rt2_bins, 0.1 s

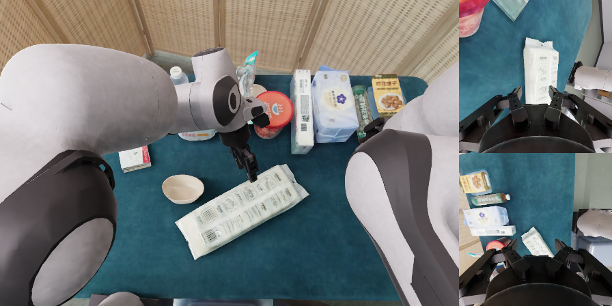R 338 -241 321, 3 0 -100, -100 0 -3, 85. L 399 -34 93, -49 -32 -81, -67 -45 58, 61. Camera 157 -3 832, 36 2 -93, 9 -100 1

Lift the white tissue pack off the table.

0 128 128 128 128 128 128 0 128 128 128 128 128 128 72
